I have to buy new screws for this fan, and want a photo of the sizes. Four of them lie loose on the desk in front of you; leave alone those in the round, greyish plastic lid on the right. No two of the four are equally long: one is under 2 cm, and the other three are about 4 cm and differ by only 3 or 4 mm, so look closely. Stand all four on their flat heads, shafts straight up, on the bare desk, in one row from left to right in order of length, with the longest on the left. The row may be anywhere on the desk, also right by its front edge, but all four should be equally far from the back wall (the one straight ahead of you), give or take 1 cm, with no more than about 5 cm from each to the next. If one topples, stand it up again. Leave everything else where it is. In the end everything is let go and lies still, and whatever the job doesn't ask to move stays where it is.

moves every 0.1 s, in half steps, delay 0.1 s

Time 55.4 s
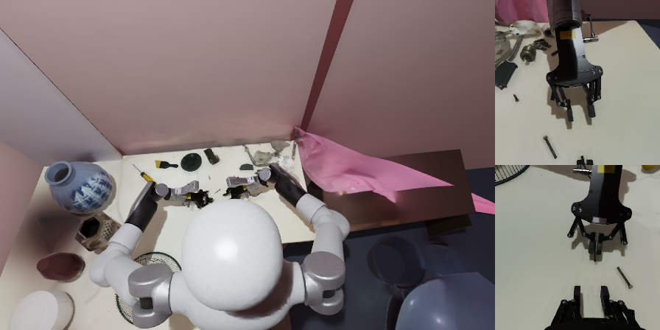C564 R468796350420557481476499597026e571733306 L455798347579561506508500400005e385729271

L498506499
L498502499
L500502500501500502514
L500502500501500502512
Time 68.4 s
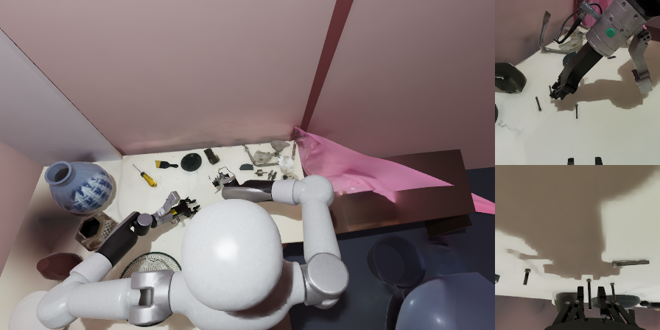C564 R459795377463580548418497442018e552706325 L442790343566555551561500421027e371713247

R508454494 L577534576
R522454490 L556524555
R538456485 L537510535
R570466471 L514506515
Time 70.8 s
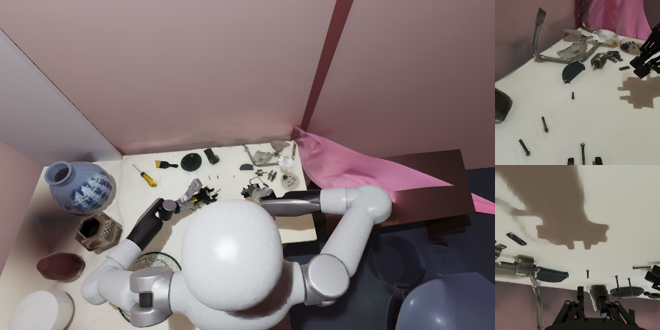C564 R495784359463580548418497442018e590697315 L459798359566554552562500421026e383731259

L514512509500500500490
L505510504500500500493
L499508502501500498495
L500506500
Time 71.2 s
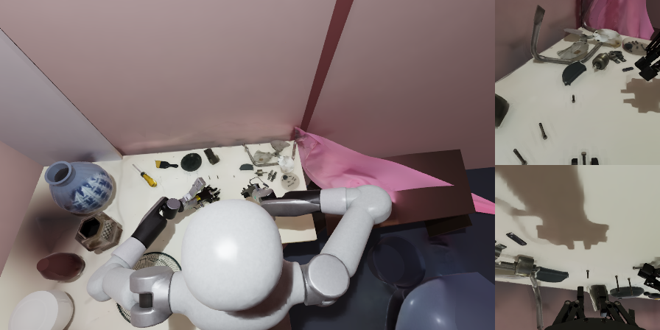C564 R495784359463580548418497442018e590697315 L461799360566554552561500421017e385732260

L499506498500498500491
L499506498499498502494
L499506496498500501493
L501504496498500499495
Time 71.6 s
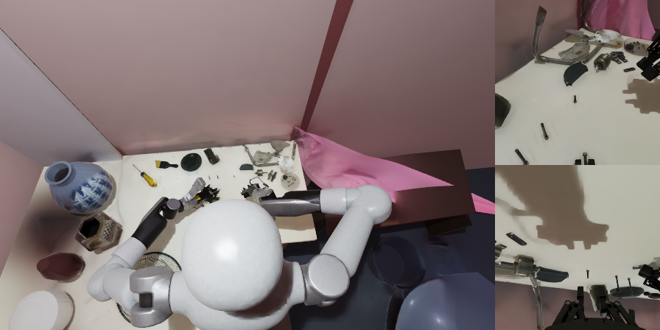C564 R495784359463580548418497442018e590697315 L461799360566554552562501421007e385733260

L499504496498500499495
L501504498
L501504498
L499504498
L499496498500500500504
L499490498
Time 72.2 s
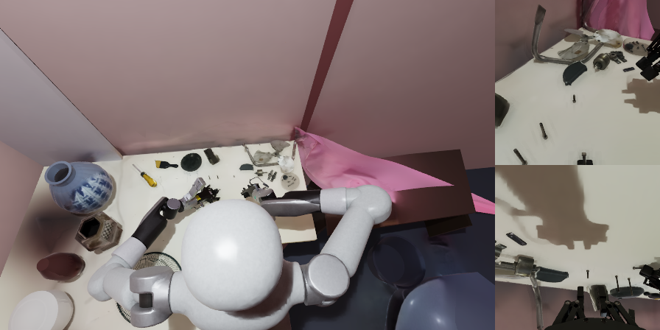C564 R495784359463580548418497442018e590697315 L461799360566554552562500421003e385732260

L499476498
L498464499
L498468501
L498478501
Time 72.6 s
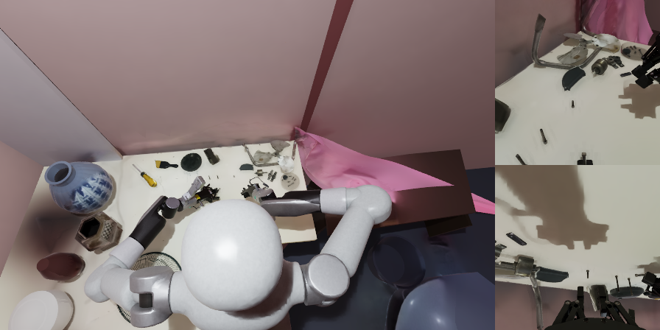C564 R495784359463580548418497442018e590697315 L461794360566554552561500421004e383731260

L498488501
L497494503
L497498503
L498498501
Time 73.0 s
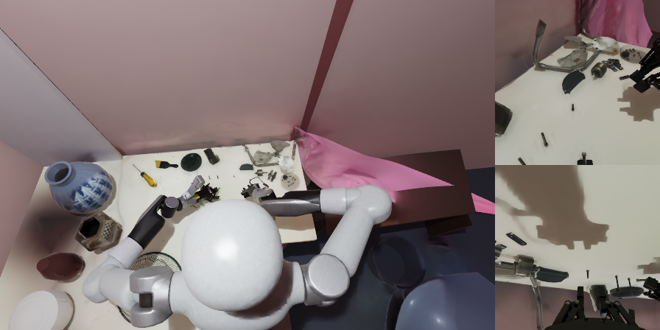C564 R495784359463580548418497442018e590697315 L461792360566554552562500421004e382730260

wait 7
L500498500
L500496500
L499492502506502506500
L501490504510504514500
L506492508521512527500
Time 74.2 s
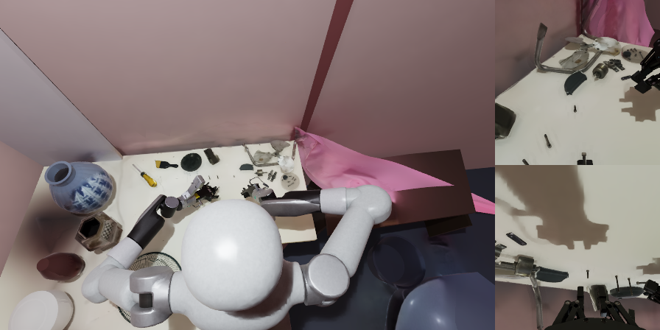C564 R495784359463580548418497442018e590697315 L461791360564555553561506421004e382729260

L509492513532516537500
L512494516536520545500
L512498514537522551500
L515494519534524552500
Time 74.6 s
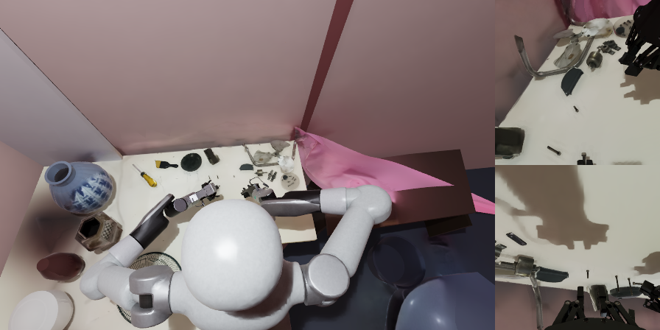C564 R495784359463580548418497442018e590697315 L461792363552561560541544420004e382728263

L520494517532526552500
L517494518528528552500
L518496516525528556500
L517492520523530555500
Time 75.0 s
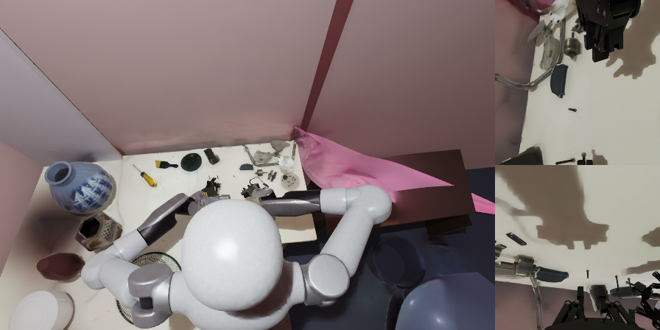C564 R495784359463580548418497442018e590697315 L462792367537566565502569428004e383726271

L519494519519532554500
L514494521516532555500
L517494520514532557500
L514492521512532556500
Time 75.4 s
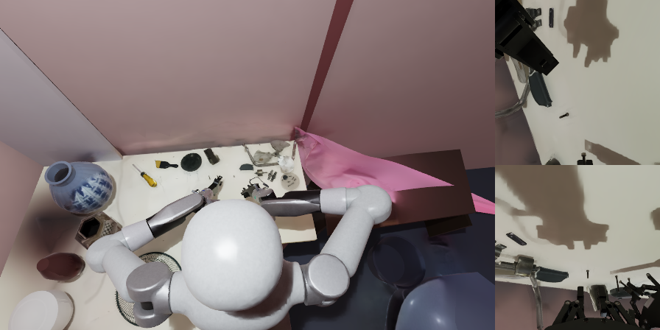C564 R495784359463580548418497442018e590697315 L464792370524572565457568441004e387721283

L516492522508534555500e534476561
L514494523504536554500e536474559
L514496521502536553500
L514492523501538552500
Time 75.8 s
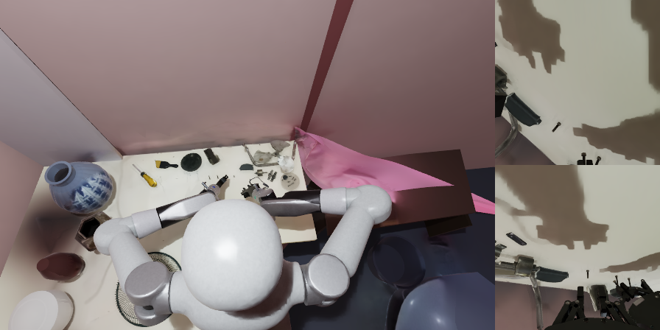C564 R495784359463580548418497442018e590697315 L466792373511577563421545458004e394716295

L514492523499538552500
L511492524497536549500
L512494521494536546500
L511500518496530534500
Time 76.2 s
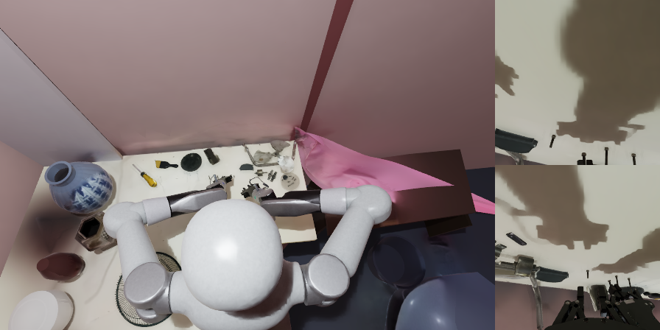C564 R495784359463580548418497442018e590697315 L468792376499581558402511482004e402710304

L507508517496522526500
L503516509497512516500
L504516507500504506500
L501514502
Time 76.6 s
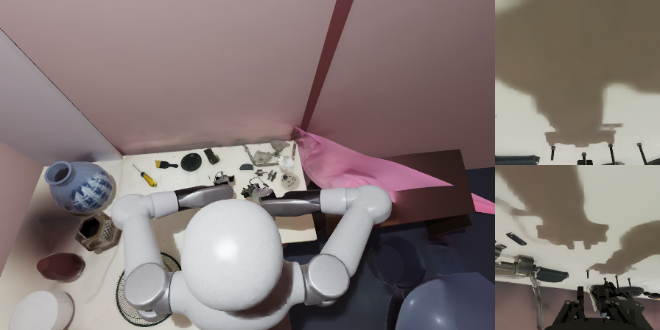C564 R495784359463580548418497442018e590697315 L469794379495582557400500492004e408708308

L501514498
L500510500
L500510500
L502506501
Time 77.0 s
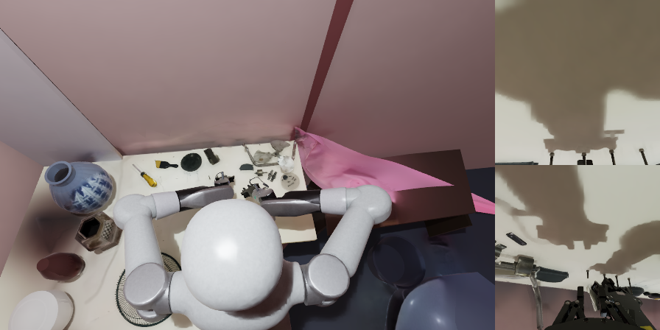C564 R495784359463580548418497442018e590697315 L469797378495582557400499492004e409709308

L502504499
hold
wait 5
L500502500500500500517
L498502499500500500517
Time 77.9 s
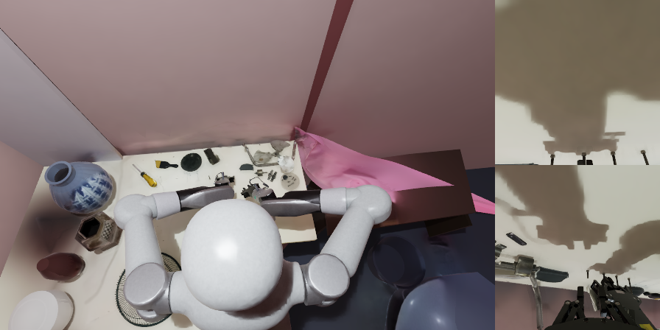C564 R495784359463580548418497442018e590697315 L469797378495582557400499492007e409709308

L500502500500500500512
hold
hold
hold
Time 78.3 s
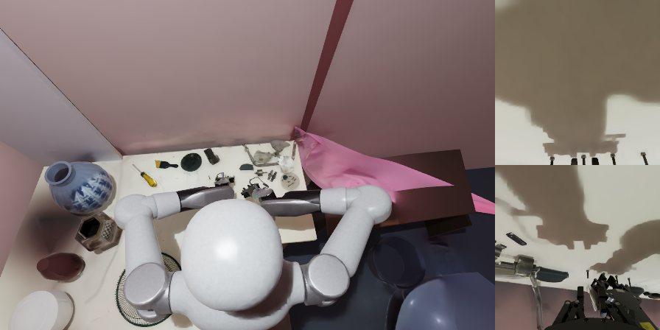C564 R495784359463580548418497442018e590697315 L469797378495582557400499492018e409709308

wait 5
L501494498
L499490496
L499478491
L497470491
L498460493
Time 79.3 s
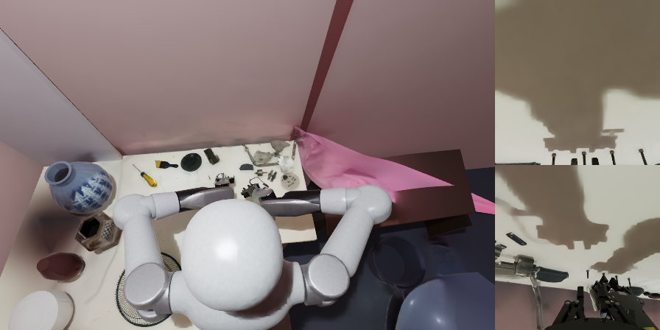C564 R495784359463580548418497442018e590697315 L469794376495582557400499492018e407708308

L497456495
L494452492
L491450489e479460502
L482454476e470456497
